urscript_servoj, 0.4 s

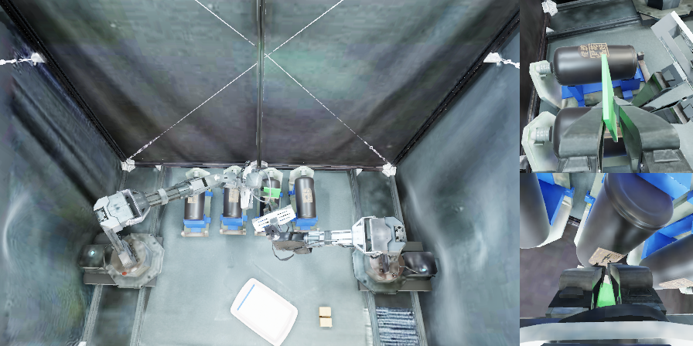R joints -4 17 14 -63 65 -86, 204 -42 154, 82 10 -57, -29 92 -27, 0. L joints 35 12 14 -73 28 96, 221 -39 206, 1 -87 -50, -99 5 -11, 3. Camera -227 -1 1260, 45 0 -89, 2 -100 1
servoj([-0.0706, 0.2903, 0.2399, -1.0964, 1.1412, -1.5075]) # right
rq_move(255) # right
servoj([0.6048, 0.2016, 0.2407, -1.2797, 0.4954, 1.6778]) # left
rq_move(240) # left

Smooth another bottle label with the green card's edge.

servoj([-0.0801, 0.3040, 0.2648, -1.1099, 1.1194, -1.4762]) # right
servoj([0.6225, 0.2415, 0.2522, -1.3240, 0.4962, 1.7250]) # left
rq_move(255) # left
